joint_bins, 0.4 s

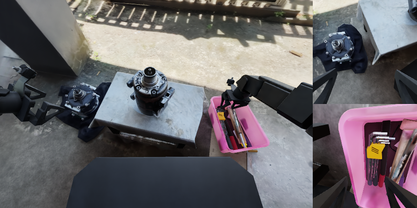R joints -42 33 65 -41 -77 2 67, 560 -342 157, -16 17 -97, 3 -98 -18, 61. L joints 27 -85 -60 110 69 -7 -26, 452 369 391, 47 -33 -82, -58 -82 0, 99. Torso joints 320. Base. Camera 220 24 783, 50 0 -87, 0 -100 0

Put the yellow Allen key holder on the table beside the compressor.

148 140 122 108 132 123 79 161 128 128 128 128 128 128 128 254 128 128 128 128
